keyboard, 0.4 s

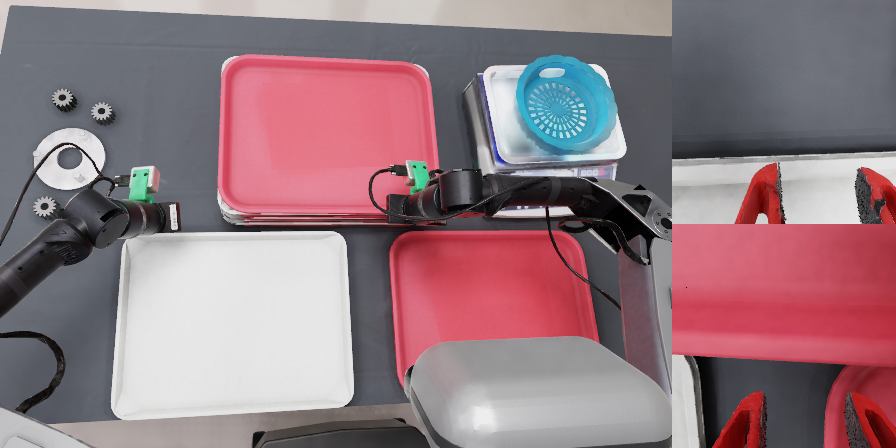R 233 877 270, -15 98 16, 99 15 5, 24. L -201 913 260, 22 93 29, 97 -24 5, 24. Camera 1010, 12 95 28, 99 -13 0

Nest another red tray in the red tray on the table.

R> d10 w22 i1 l1 L> d9 r5 w22 l2
